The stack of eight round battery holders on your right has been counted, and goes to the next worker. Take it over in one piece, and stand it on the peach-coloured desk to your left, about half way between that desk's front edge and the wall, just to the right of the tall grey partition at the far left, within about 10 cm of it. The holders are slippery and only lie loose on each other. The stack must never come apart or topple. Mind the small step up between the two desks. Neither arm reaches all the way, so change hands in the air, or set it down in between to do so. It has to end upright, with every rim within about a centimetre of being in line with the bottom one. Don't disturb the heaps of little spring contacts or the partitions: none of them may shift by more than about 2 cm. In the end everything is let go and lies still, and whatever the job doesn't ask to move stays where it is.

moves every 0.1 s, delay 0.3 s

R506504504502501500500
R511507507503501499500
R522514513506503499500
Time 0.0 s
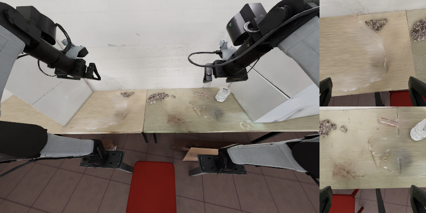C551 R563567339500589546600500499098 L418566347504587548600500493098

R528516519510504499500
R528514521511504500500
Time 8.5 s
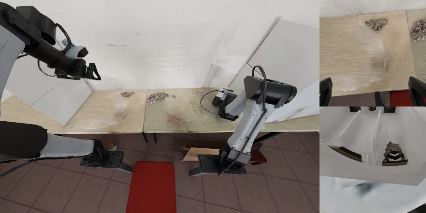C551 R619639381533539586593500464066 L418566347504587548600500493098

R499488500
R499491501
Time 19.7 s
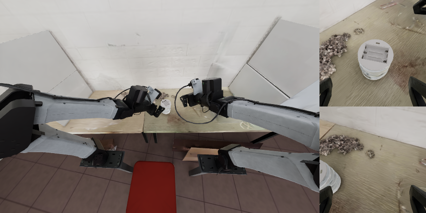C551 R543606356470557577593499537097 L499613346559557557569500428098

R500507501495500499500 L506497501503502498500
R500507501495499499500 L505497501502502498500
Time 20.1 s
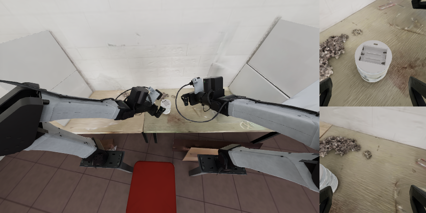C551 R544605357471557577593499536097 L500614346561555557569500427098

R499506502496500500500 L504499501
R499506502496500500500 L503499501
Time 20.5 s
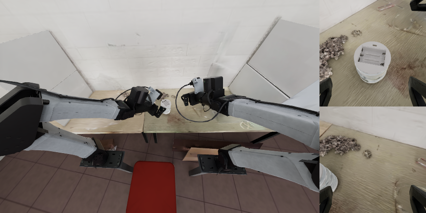C551 R545605357471557577593499536097 L500614346561555557568499427098

R499506502496500500500 L503499501
R499505501496500500500 L503499501
R500504500 L503499501
R500502499 L502499500
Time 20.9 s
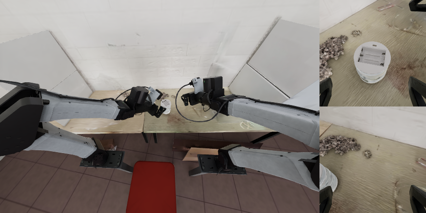C551 R544606357471558576593499536097 L500613346561555557568499427098

R500502499
hold
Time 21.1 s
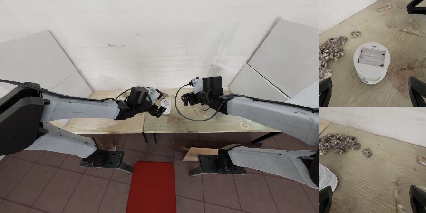C551 R544606357471559575593499537097 L500613346562554557568500426098

hold
hold
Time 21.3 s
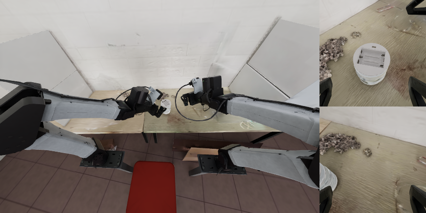C551 R544607357471560575593499537097 L501613346562554557568500426098

L503505502501500499500
L505510504502500498500
L511522509504500497500
L515529513506500495500
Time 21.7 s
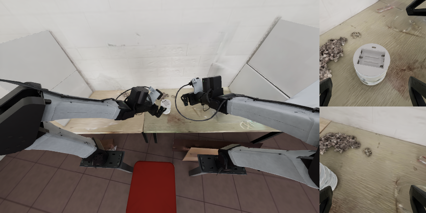C551 R544607357471560575593499537097 L501613346562553557568500426098

L513518512506500494500
L514514514508499492500
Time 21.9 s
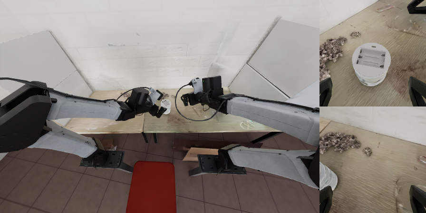C551 R544607357471560574593499537097 L502618347562553557568500426098

L517509518510499489500
L516509516509499491500
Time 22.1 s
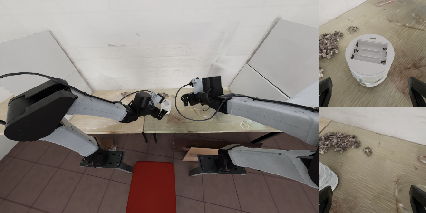C551 R544607357471560574593499537097 L503627348562555556567500426098

L514516514508499492500
L514515515509499491500
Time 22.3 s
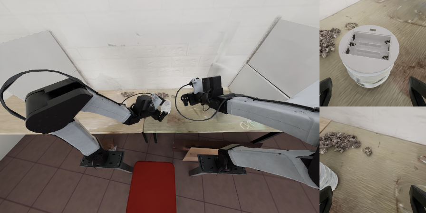C551 R544607357471560574593500537097 L505629350564550558567500426098

L512510513508499491500
L510508511507499493500
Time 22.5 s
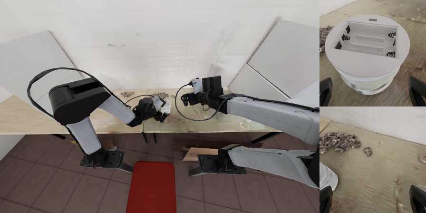C551 R544607357471560574593500537097 L507635351565549559567500426098

L511500512507499492500
L510505511505499494500
